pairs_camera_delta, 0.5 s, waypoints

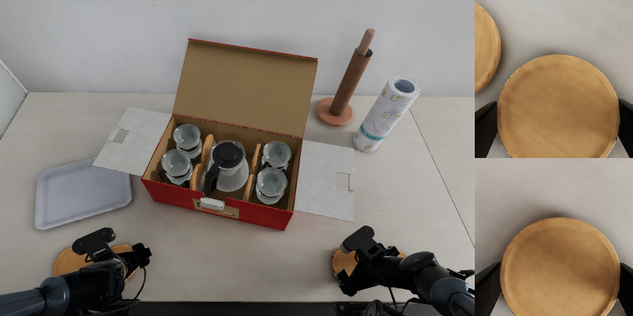R 286 270 667, -18 29 94, 85 -43 29, 93. L -296 262 659, -32 22 92, 85 -36 38, 93. Camera 718, 1 -54 -84

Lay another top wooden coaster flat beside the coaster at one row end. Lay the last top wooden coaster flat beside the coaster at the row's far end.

R: position x=+0 y=+0 z=+0 rotation rx=+0.1 ry=+0.1 rz=+0.0 grip=+7 | L: position x=-1 y=+1 z=-1 rotation rx=+0.0 ry=-0.1 rz=+0.0 grip=+7
